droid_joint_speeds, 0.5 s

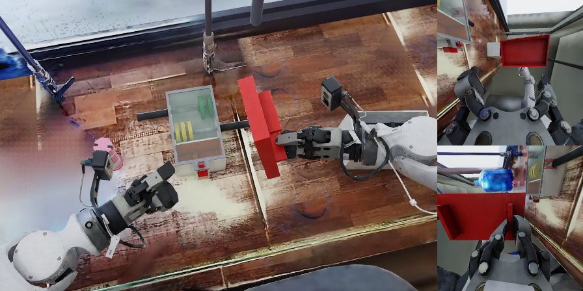R joints 36 -24 -51 -104 85 -16 34, 448 -142 213, 35 91 -23, -6 -22 -97, 8. L joints -28 -28 50 -117 -80 -32 -10, 413 72 235, 42 -91 -8, 0 -8 100, 112. Camera 188 38 898, 37 -8 -92, -21 -98 0

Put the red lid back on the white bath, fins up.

[0.45, 0.23, -0.11, 0.08, -0.39, 0.60, 0.31, 1.00, -0.25, 0.57, 0.14, -0.03, 0.09, 0.19, -0.47, 0.00]
